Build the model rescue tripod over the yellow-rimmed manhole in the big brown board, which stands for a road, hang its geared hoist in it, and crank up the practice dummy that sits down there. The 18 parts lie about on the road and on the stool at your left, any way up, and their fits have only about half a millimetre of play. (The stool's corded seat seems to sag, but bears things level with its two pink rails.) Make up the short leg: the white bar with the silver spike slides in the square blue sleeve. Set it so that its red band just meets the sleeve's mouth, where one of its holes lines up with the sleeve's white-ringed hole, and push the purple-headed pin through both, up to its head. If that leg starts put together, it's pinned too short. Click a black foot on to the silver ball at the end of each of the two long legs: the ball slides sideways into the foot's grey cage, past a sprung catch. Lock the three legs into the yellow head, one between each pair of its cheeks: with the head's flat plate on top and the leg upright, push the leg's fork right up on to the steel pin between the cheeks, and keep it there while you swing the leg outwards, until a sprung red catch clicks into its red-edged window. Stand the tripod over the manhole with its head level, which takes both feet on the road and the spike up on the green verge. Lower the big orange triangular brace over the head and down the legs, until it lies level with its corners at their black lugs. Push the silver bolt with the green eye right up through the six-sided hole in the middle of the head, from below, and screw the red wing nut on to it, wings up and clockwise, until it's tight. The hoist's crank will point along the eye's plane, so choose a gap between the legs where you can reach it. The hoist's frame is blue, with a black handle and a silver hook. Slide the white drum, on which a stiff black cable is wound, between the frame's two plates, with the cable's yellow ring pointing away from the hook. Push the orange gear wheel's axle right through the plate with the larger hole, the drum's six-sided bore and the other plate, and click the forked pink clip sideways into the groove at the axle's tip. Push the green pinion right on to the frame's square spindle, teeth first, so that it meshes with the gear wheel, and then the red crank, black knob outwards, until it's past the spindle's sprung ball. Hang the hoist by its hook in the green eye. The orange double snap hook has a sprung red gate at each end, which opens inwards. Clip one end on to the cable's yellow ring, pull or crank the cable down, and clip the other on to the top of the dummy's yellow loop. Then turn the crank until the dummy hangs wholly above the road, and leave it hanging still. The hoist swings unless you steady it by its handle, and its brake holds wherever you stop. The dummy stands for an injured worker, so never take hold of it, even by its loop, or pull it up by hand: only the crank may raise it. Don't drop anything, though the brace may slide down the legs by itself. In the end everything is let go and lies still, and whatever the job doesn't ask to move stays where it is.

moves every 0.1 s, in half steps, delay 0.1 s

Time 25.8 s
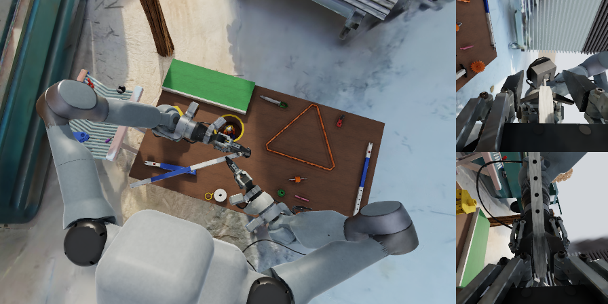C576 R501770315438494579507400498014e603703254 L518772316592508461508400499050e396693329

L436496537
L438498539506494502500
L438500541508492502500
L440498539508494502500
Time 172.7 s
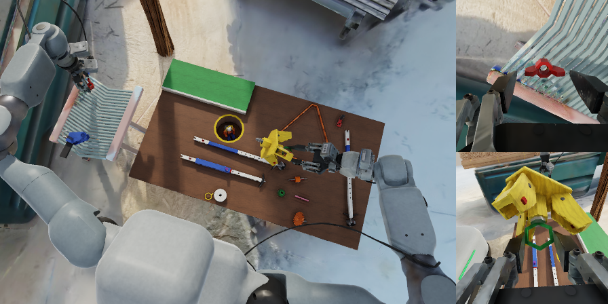C576 R547750313409533526529505596036e611688212 L367797393499600501523502403067e361692307

L500512498
L498510498
L500506500500502500460
L500502500500502500460
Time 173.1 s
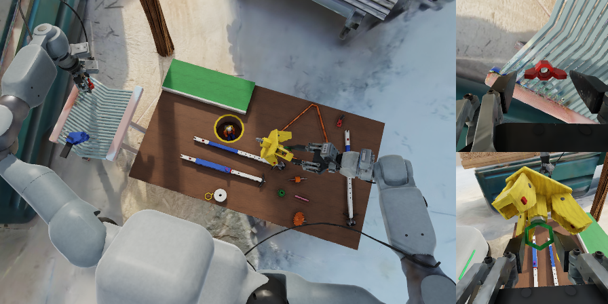C576 R547750313409533526529505596036e611688212 L366798393499600501523502403057e361693307

L500502500500500500460
L498502500500500500460
L498500500500500500460
L500500498500500500460
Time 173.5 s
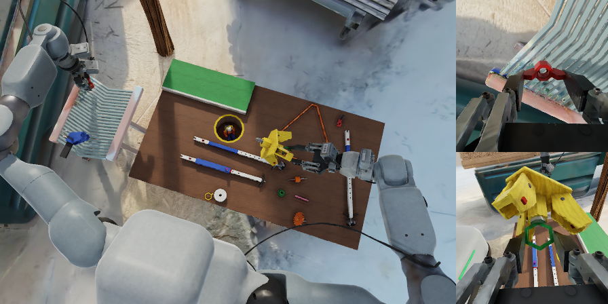C576 R547750313409533526529505596036e611688212 L367798393499600501522502403047e360692306

L500502498
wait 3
L510462494
L522422489500500496490
L549430486499502488490
L563460477499502486490
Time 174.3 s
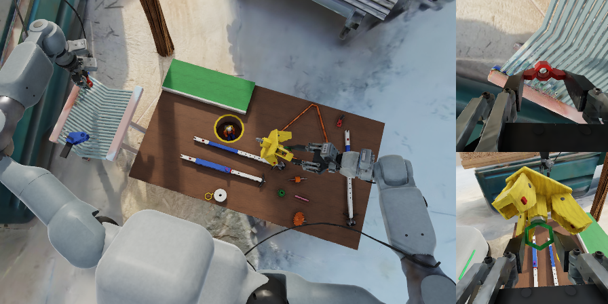C576 R547750313409533526529505596036e611688212 L372788390503600501522500402047e358690303

L569478467497504486490
L571476469497504484490
L571474471495504484490
L567474471497502484490
